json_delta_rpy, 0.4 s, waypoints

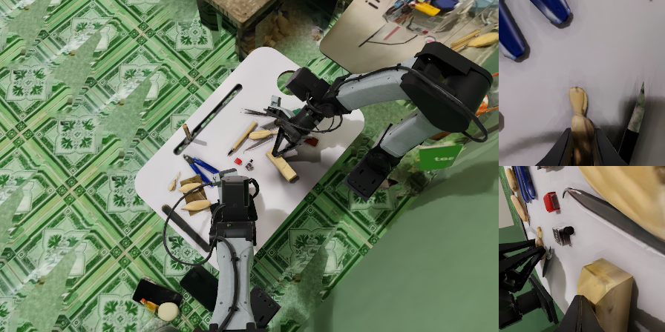R 222 -109 35, 9 85 -52, -15 -51 -85, 0. L 220 67 15, 34 -23 -91, -55 -84 1, 15. Camera 104 130 878, 17 -19 -97, -75 -67 0

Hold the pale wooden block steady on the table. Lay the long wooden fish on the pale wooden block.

{"right": {"position": {"x": -7.1, "y": -6.2, "z": -21.2}, "rotation": {"roll": -4.4, "pitch": 2.7, "yaw": -1.0}}, "left": {"position": {"x": 4.1, "y": -28.8, "z": 59.5}, "rotation": {"roll": -6.0, "pitch": -4.4, "yaw": 5.7}, "grip": 0.11}}
